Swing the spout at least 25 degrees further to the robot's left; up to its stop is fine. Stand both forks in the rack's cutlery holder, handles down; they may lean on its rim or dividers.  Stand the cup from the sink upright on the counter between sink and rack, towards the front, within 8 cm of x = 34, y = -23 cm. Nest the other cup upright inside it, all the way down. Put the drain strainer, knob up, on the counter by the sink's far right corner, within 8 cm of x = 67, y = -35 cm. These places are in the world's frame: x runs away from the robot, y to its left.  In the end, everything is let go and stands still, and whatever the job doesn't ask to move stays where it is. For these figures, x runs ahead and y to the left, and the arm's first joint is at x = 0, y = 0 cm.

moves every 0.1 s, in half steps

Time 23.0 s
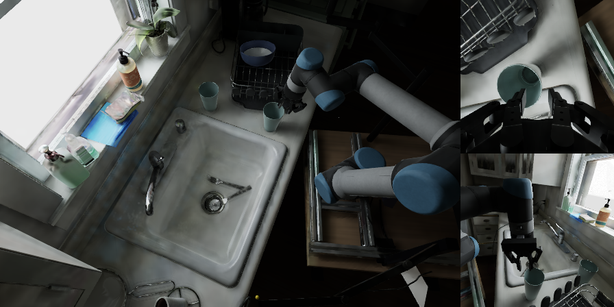C563 R555743421489599508577514437032

R433476548500516500500
R387468575499524498500
R338466597499534498500
R290476609499540498500
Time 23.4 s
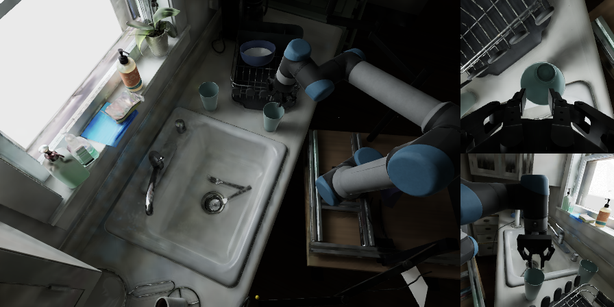C563 R543740429490599509571513431032

R252496611499546498500
R297506584499536498500
R281526572500538500500
R278544556500538500500
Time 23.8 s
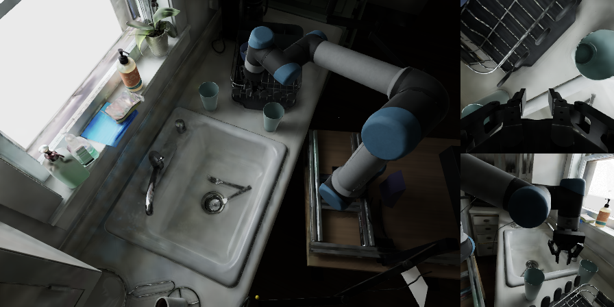C563 R517739441493599510558512420032

R270560544500538500500
R285566531500534500500
R327560518500526500500
R383546509500518500500
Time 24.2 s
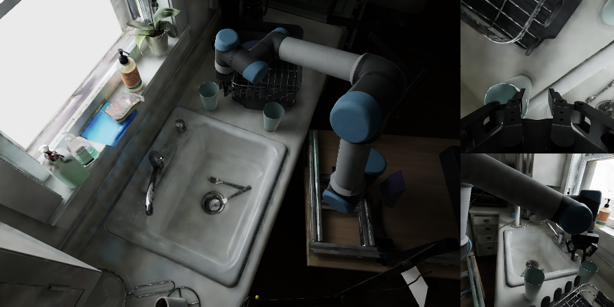C563 R492745445494599511546513412032

R430532502500510500500
R464520502
R483512502
R491508502
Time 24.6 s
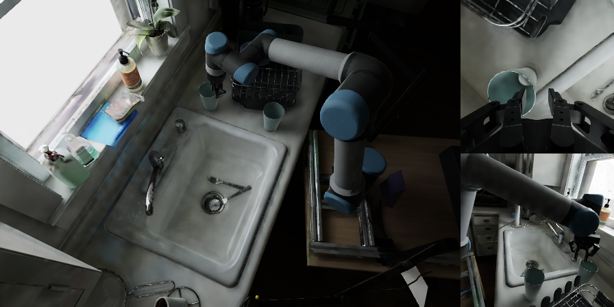C563 R486748445494599511543513411032

R496506501
R498506501
hold
hold
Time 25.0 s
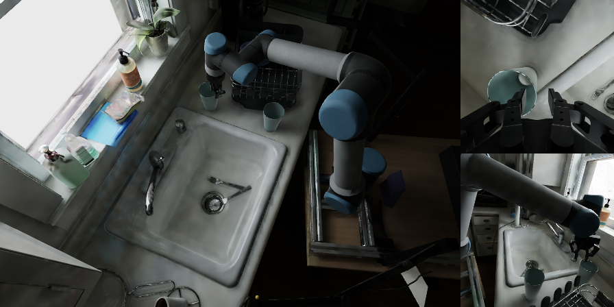C563 R485749445494599511543513411032

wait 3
R498512501
R494522502
R490534504
R487540503
R487544503
